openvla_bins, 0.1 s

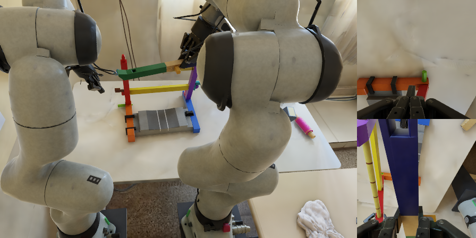R 14 -206 924, -51 68 53, 34 73 -60, 27. L -344 -127 1130, 31 58 75, -18 -74 65, 0. Camera 922, 7 -67 -74

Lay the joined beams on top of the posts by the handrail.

125 123 130 128 130 130 0 128 128 128 128 128 128 1
